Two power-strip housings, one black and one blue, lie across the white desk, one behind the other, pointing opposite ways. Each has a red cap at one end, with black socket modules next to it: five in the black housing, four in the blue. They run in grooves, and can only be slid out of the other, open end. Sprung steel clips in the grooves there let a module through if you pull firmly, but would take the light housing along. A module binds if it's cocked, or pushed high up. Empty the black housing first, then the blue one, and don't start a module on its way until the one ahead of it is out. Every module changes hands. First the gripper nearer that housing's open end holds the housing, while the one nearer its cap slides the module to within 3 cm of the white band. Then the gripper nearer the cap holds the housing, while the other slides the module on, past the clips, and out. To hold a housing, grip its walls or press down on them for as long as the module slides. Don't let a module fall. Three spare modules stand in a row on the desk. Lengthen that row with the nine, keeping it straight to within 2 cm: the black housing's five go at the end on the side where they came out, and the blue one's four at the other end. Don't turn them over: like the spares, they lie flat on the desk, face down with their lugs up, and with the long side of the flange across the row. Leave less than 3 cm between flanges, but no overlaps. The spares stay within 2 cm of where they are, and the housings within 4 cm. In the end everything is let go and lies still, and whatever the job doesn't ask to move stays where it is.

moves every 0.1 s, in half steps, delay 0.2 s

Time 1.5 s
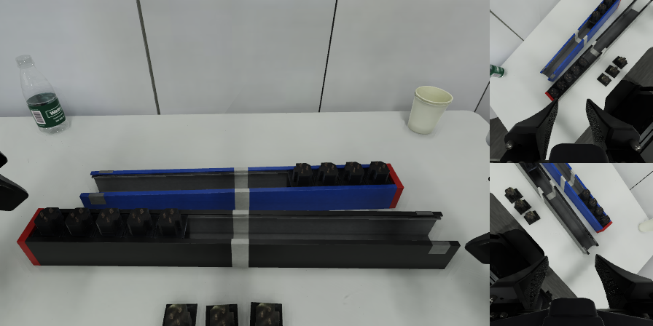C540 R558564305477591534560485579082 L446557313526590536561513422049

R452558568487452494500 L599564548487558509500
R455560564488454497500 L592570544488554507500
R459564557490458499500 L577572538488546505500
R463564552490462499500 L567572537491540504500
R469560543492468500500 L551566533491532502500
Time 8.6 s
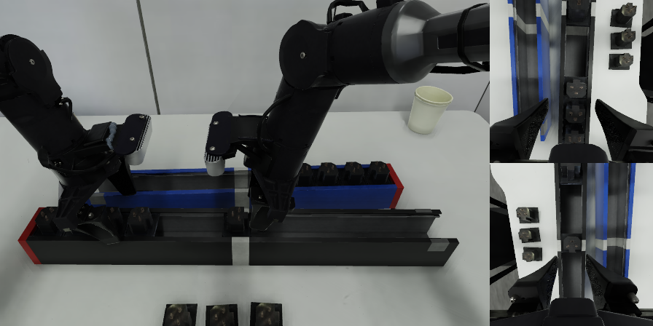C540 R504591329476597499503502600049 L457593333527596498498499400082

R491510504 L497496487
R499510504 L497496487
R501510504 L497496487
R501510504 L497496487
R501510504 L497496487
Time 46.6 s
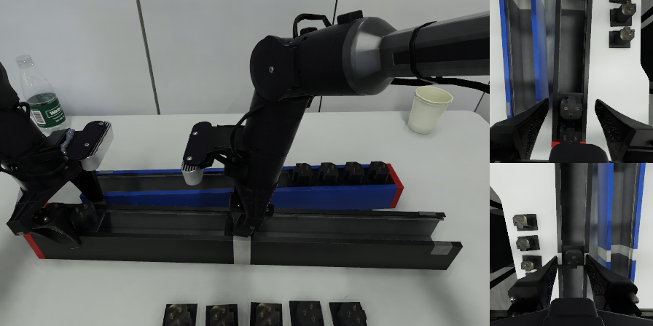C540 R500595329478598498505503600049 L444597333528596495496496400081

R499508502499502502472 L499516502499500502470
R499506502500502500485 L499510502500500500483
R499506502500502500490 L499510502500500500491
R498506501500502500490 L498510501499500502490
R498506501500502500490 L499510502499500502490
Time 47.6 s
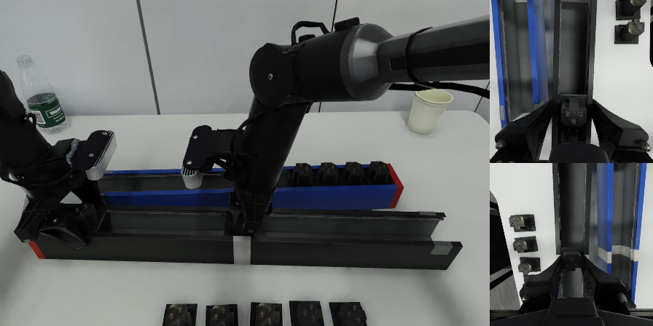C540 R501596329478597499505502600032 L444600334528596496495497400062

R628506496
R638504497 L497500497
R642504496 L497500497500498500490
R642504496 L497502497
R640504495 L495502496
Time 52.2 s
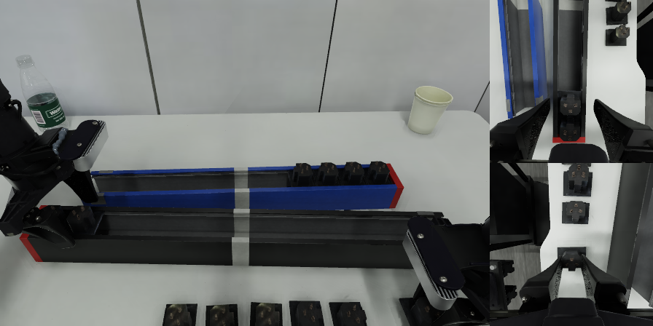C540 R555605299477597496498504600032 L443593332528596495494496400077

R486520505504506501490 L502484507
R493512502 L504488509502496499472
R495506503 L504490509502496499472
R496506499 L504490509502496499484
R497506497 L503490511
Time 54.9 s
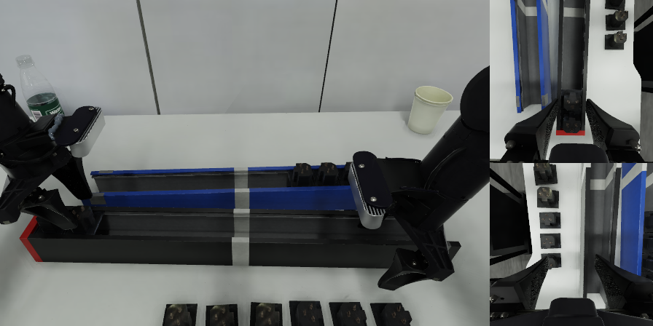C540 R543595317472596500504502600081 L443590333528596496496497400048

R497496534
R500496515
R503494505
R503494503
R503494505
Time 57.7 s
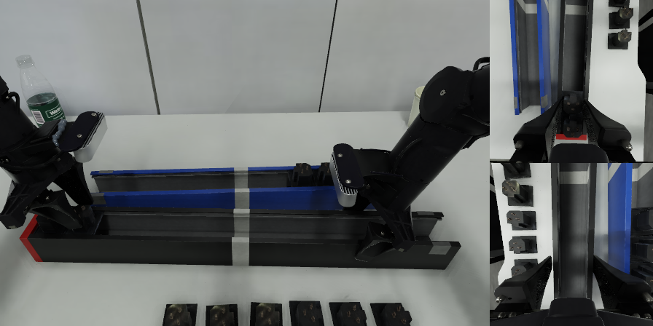C540 R542602328471596498504504600065 L444592333528596497497498400034

R500506500500502500490 L498516499498500501491
R500506500500502500490 L498516499498500501491
R500502500 L509516498
R500498500 L519516499
L551514497
R500496500 L577514498
R499496502 L604514498
L616514499
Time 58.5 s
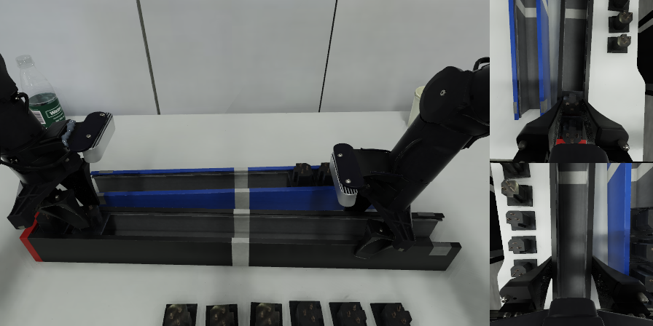C540 R542602328471596498504503600062 L448592333528596497497497400032

R499496502 L625514499
L625514499
L622514501
L618514501
L610514501
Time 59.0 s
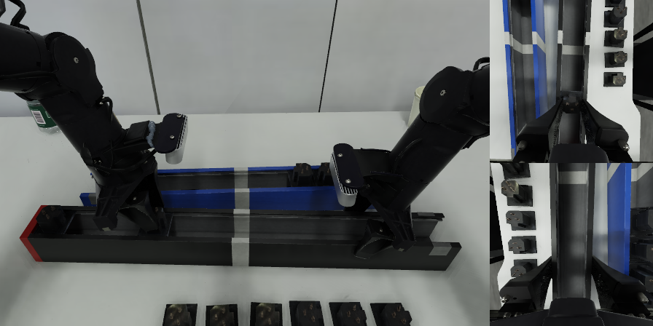C540 R542602328471596498504503600062 L472592332528596495496496400032

L601514501
L585514501
L575514500
L552514500
L535516501
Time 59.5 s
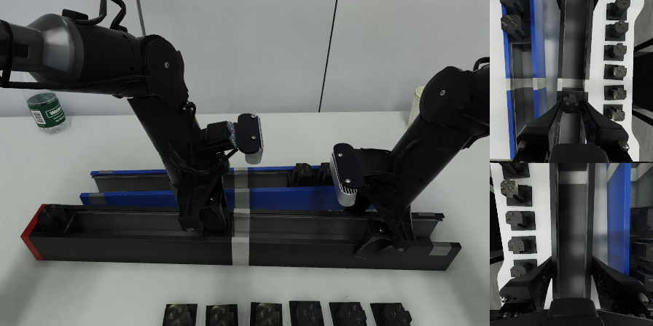C540 R542602328471596498504503600062 L494592332528596496497496400032

L516516500501502504540
L506514502501502504540
R500498500502500501521 L500512500501502504535
R500498500502500501521 L499506502501502502515
R500488500502500501514 L491504504
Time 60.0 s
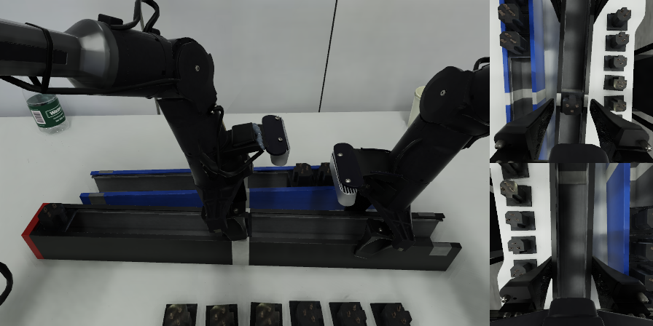C540 R542602328471596498505503600064 L500593332527596496498496400068

R501482496 L481502503
R491468495499496498500 L449502503
R480456497497496495500 L425504502
R451456497497494495500 L389504505
R427462494498494493500 L368504503
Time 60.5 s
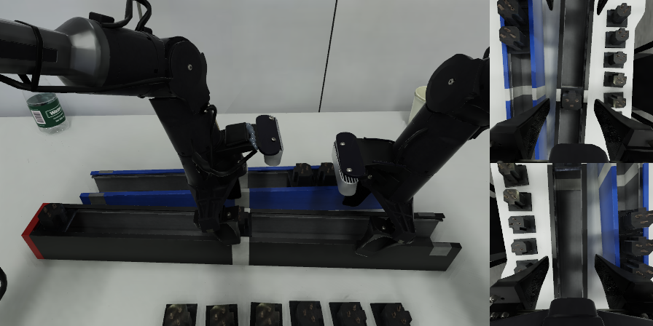C540 R541598329471596501508501600081 L496593332527596495497496400078

R400478493497496495500 L353502505
R387494496496496493500 L347504506
R379508496494496492467 L345504507
R379516496494496492467 L345504505
R390516494496498493480 L352504503
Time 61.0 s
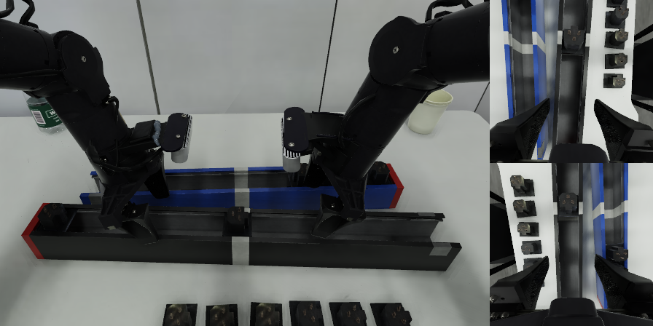C540 R523590330473596502507500600075 L468592332527596495498495400078

R402516496495498495500 L360504497
R431516495495498495500 L386504493
R454516495495496495500 L407504491
R478516496497496495500 L442504490
R493516496497496495500 L467504493
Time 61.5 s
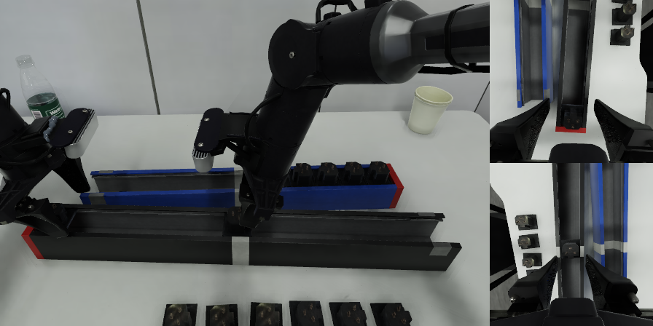C540 R502590330475597501507501600049 L438592334528596497499497400078

R501514498497496495500 L485504494
R501514496497494495500 L493506494
R501514496497494495500 L497506495
R501516496497494495500 L497506495
R501516496497494495500 L497504497
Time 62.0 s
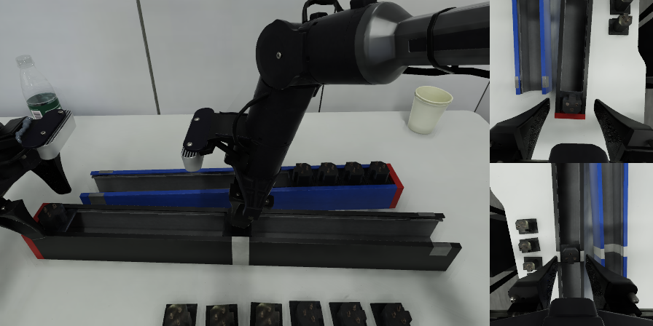C540 R500590330475597501508501600049 L433592334528596497498497400078

R503516497497494495500 L499504498
R503516497497494495500 L499504496
R503514497497494495500 L499504496
R501514496497494495500 L499504496
R501514496497494495500 L499504496
R501516496499496496500 L499504496
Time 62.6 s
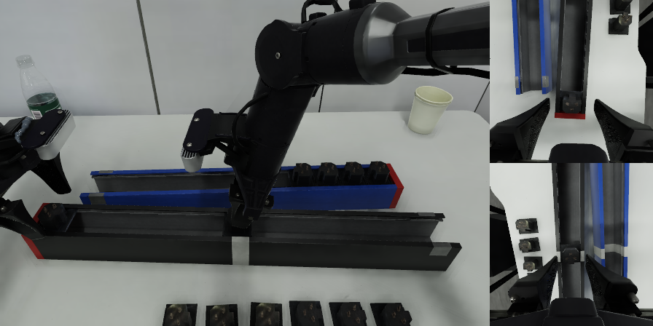C540 R500590330475597500507501600049 L433592334528596497497497400078

R503516497497496495500 L499504496
R503516497497494497500 L499504498
R504516495497494495500 L499504498
R503516497497494495500 L499504498
R501522496497496495500 L500514500
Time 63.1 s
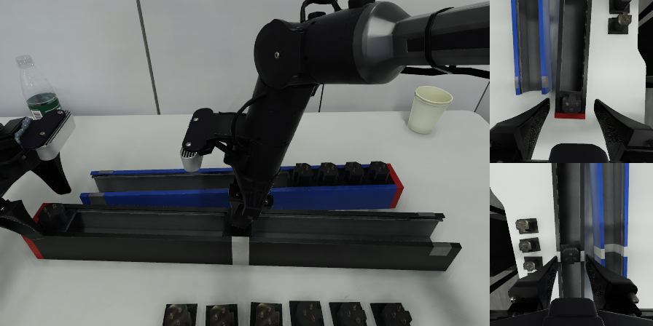C540 R500590330476597500508501600049 L433592333528596496497497400078

R499530496497496497500 L499524502
R495540495 L498542506
R496550493 L499554510502502501500
R495548495 L501548511
R497540495 L502538509
R497530495499498498472 L502524509502500501474
R499522496499496498472 L500514506502500501474
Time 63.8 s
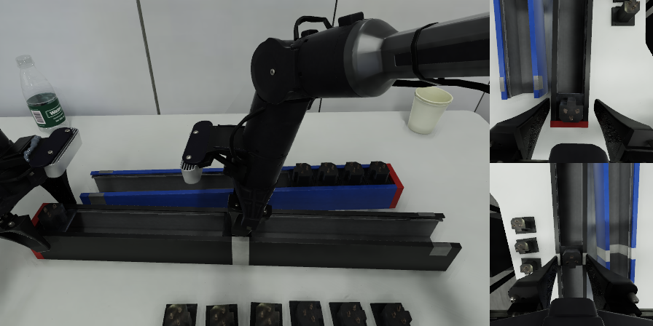C540 R500595330477597500508502600049 L433599333528596495495496400078

R499520496499496498485 L500508506500498500486
R499520498499496498490 L501508504500498500490
R499520496499496498490 L501508504500498500490
R501520496499496498490 L501508504500498500490
R511520497 L501504504
R522520496 L501500504
R551518495 L499500504
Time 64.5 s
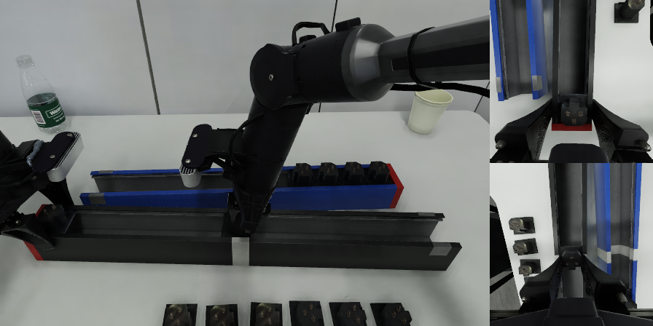C540 R500596330477597500508502600032 L433600333528596495495497400062

R579518493497496497490 L499498504
R612518493497496497490
R628516496497496497490
R638514497497494497490 L499498502
R642514496499494498490
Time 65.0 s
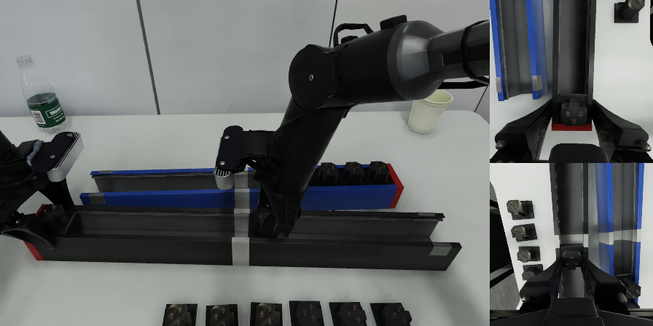C540 R512596329476597500509502600032 L433600333528596495495497400062

R640512495499494498490 L500498500
R639510493 L500498500
R633510493498494499490 L499498498
R626508493498494499490
R616506493498494501490 L499498498500498500490
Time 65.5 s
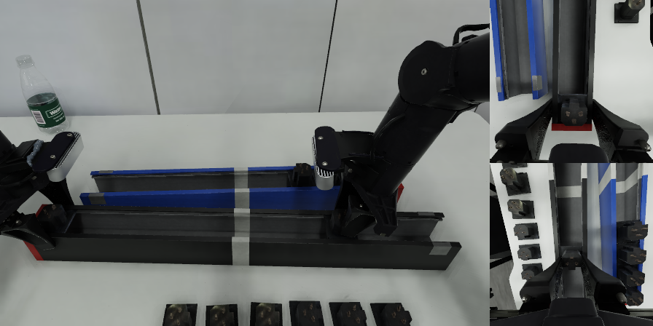C540 R540596329477597500509502600032 L433600333528596495495497400062

R610506493498494499490 L499500496
R598506490498494501490 L499500496
R592506490498494501490 L499498496
R584504490498494501490 L498498493
R582506489496494501490 L498500493
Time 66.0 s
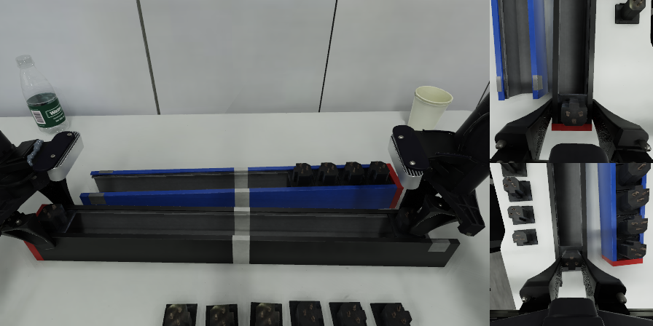C540 R563596329476597501509501600032 L433600334528596496496497400062

R575504490496494501490 L497500495
R571504492498494499490 L497500495
R563504497498494499490 L497498497
R556504499498494499490 L497498497
R544504500498494499490 L497500497
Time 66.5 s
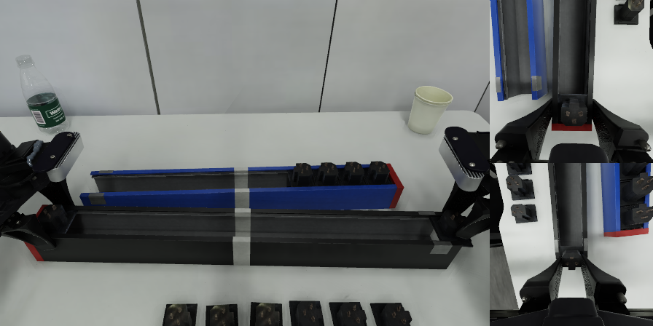C540 R577595328475597501509502600032 L433600333529596496495497400062

R532506498498494499490 L497500497
R518506497498494501490 L497500497
R508508494496492501490 L497500497
R504510493496492501490 L497498497
R502510492495494503490 L497498497
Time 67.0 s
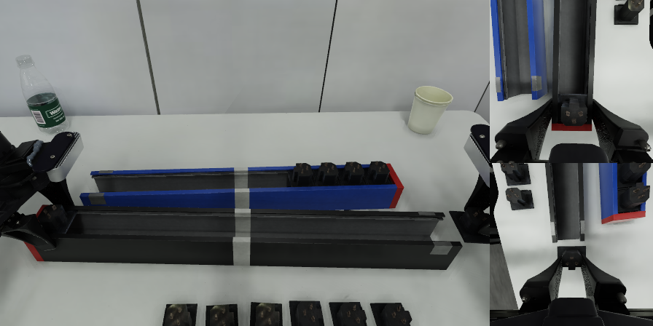C540 R584595329476597502509500600032 L433600333529596496496497400062

R502510492495494503490 L497500497
R502510492495494503490
R500510494495494503490
R500510494493494502490
R500510494493494502490
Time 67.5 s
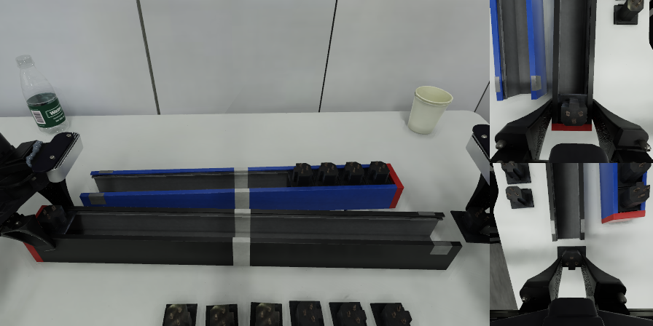C540 R584595329476597502509500600032 L433600333529596495496497400062

R498510493495494503490
R498512491496494501490
R498512491496494501490
R498512491496496501490
R499516473495496503490 L499500502502498501514
R501520452495494503490 L499498502502498501514
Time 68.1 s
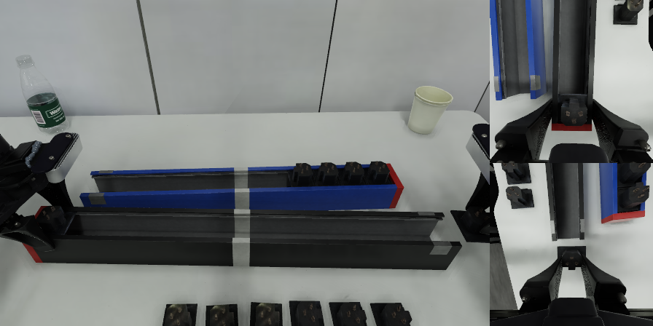C540 R584595329476597502508500600032 L433600333529596495496496400062

R501530413496500501490 L499498502502500501509
R502536387496504501490 L501498504
R483544379496506501490 L501492504
R464546382 L501486504
R435546420502490501490 L501474504
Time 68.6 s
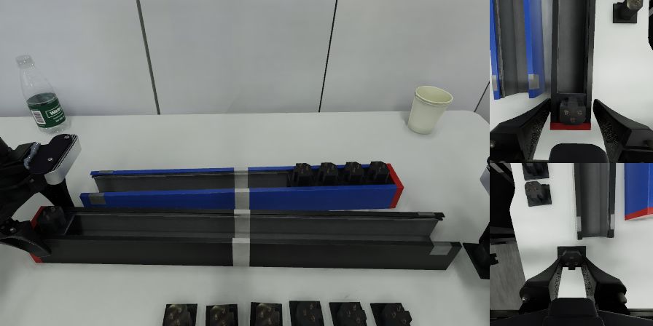C540 R584599314476597499511503599032 L433600332528596495496496400074

R415544454506478502490 L503462505
R405538484506480502490 L503454505
R406534495504486501490 L501450504
R432528498499494502490 L499458504
R460526495 L499466504
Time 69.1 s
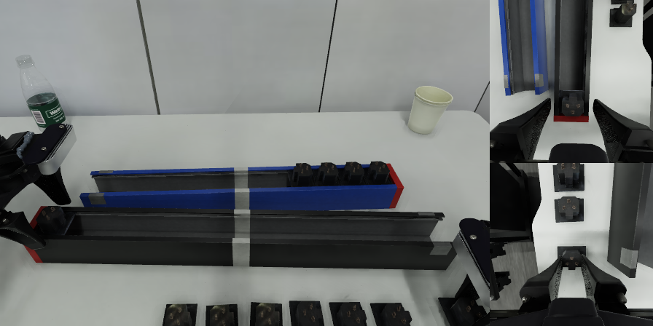C540 R570606301476597500504501600032 L432595332528596496496497400074

R482522491 L499478504
R492520490 L501486502
R495516488 L503490503501498498474
R495516488496496501490 L503492505501498498474
R495516486494496500490 L503492505501498498486
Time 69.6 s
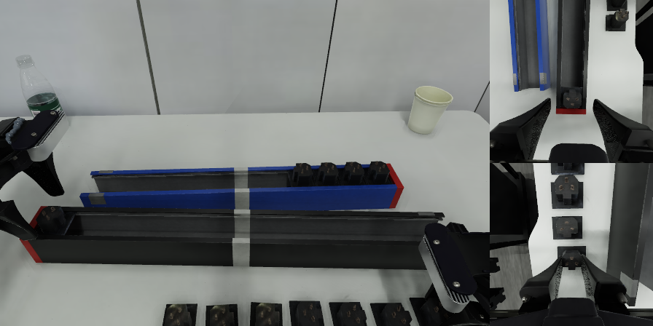C540 R564609302476597501503500600032 L431591332528596496496497400068

R497516487494496500490 L503492503
R497516487494496500490 L505492504
R497516487494496500490 L505494504
R497516487494496500490 L505494504
R497516487494496500521 L505494504
R497514487494496500521 L505494504
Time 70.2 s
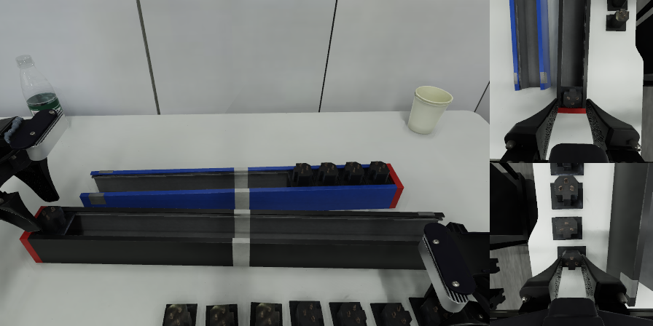C540 R564609302476597501504500600032 L431591332528596496496497400048

R497512487496496501514 L505494504
R498504493 L505494504
L505494504
L503496503
L504498501
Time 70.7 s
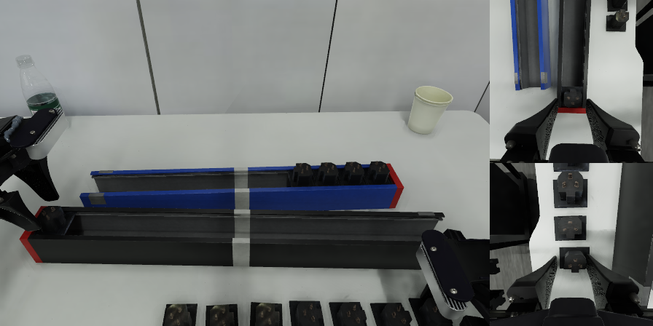C540 R564610301476597499503501600051 L431590333528596496497497400048

R500488500
R500478500
R488452499
R477428502
R457416521499502502500
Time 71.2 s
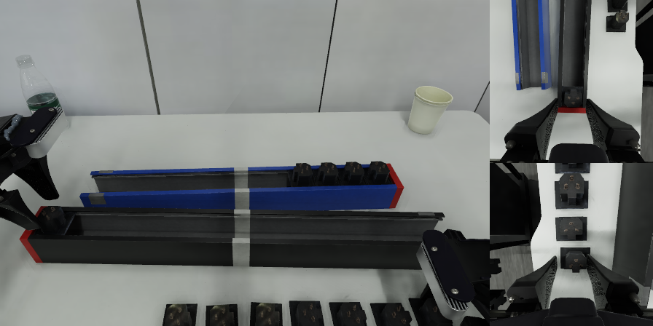C540 R563609300475597499503502600051 L431590333528596496497497400048

R441416540499502504500
R430434580498504506531
R426450610498504506531
R431476622499504504518
R434492619
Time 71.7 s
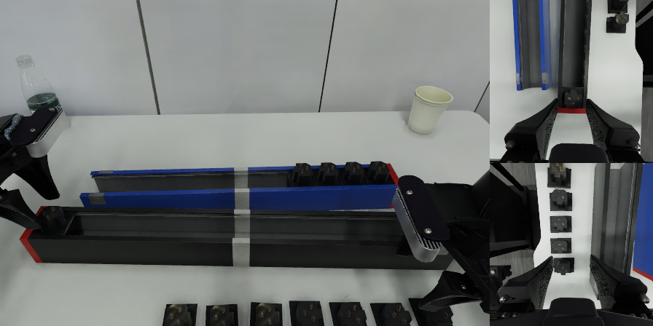C540 R552596310473596500503501600072 L431590333528596497497497400048

R455498579
R474498543
R492496514
R499496504
R501496502
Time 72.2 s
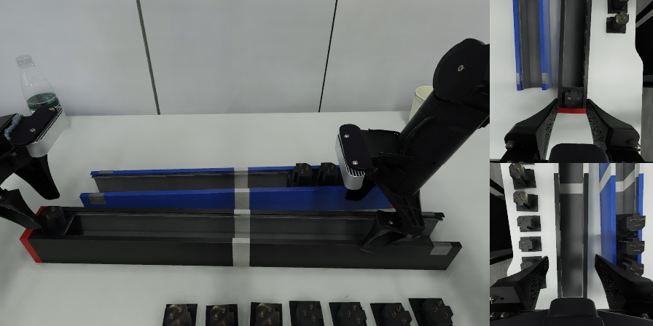C540 R542595328471596500505501600081 L431590333528596497497497400048

R504494501
R502494501
R502494501
R502494501
R503494503
R504494501
R502494501
R504494501
R503494503
R504494501
R504504501 L504500501
R504516501 L506500500
R504532501 L511502499
R504544499 L515504500
R503540503 L513514499
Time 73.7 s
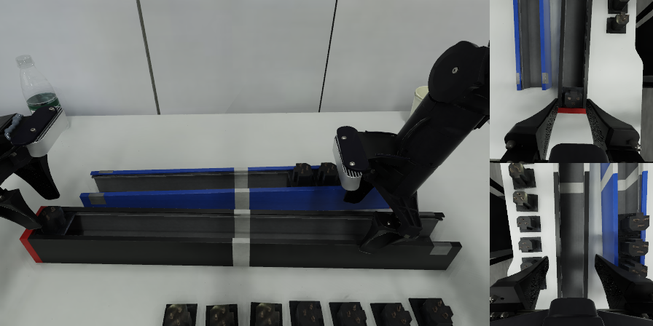C540 R542596328471596498505503600081 L431590333528596497498497400048

R501530504 L508522500
R501514504 L504526501
R501504504 L503526503
L503522503
L504518501
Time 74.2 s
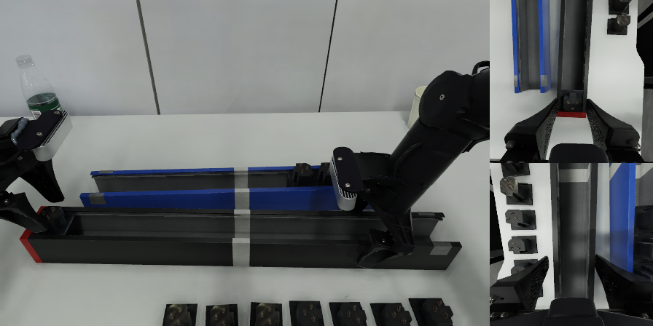C540 R542603327472596498504503600081 L433591333528596497498497400048

R499498502499502502469 L504514501499504502473
R499498502499502502469 L504514501498504501473
R499498502500500500482 L502512501498504501486
R499498502500500500490 L502512501499504502490
R499498502500500500490 L502512501500504500490
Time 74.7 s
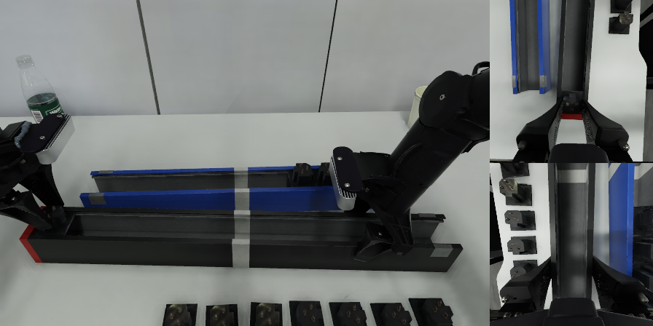C540 R542603327472596498504503600062 L433593333528596497499498400032

R501498504502500501490 L502512501498504501491
R501496504 L510512501
R501492502 L520512501
R499490502 L548512501
R499490502 L570512501
R501490504 L600512499
R501490504 L616512499
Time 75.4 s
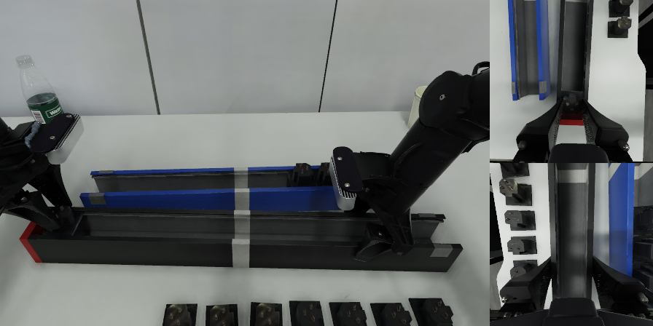C540 R542603327472596498504503600062 L438592333528596497497497400032

R501490504 L629510498
R501490504 L633510499
R501490504 L632510501
R499490504 L630510503
R499492502 L624512503
